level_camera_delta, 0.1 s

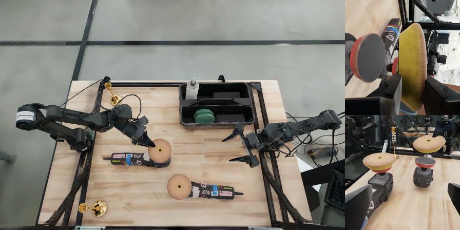R 225 849 234, -95 14 -27, -28 0 96, 79. L -92 858 255, 82 28 -50, 24 -96 -14, 17. Camera 1040, -1 91 42, 100 1 0

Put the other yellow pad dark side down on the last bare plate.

R500500500500500500501 L502503498500500500483
